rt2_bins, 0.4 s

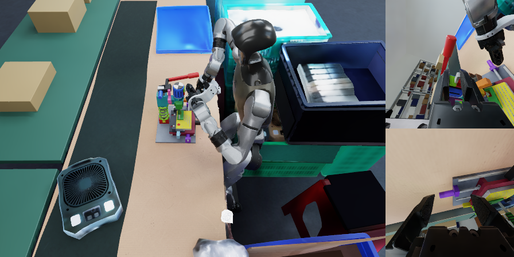R 198 -151 61, 43 13 -89, 12 97 20, 69. L 231 -44 223, 23 -96 -13, -46 1 -89, 17. Camera 260 737 948, -3 -61 -79, -100 5 0

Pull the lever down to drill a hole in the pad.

0 128 128 128 128 128 128 38 125 139 130 129 128 129 197
